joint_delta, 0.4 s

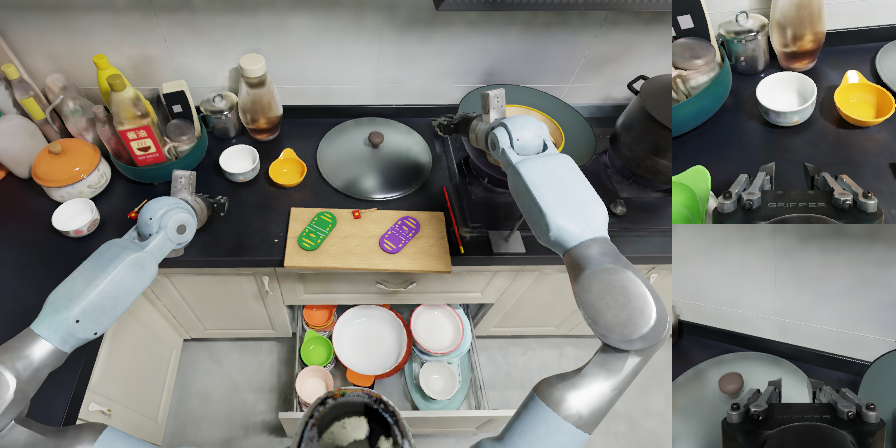R joints -105 -59 68 58 126 -30 -12, 813 -240 207, 80 31 -51, 36 -93 0, 28. L joints 99 30 -84 -99 -134 41 -38, 638 309 102, 74 -3 -68, -10 -99 -6, 32. Camera 2 18 891, 58 0 -82, 0 -100 0

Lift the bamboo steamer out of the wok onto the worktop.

R497509465421441459379499 L281502752463599502673501
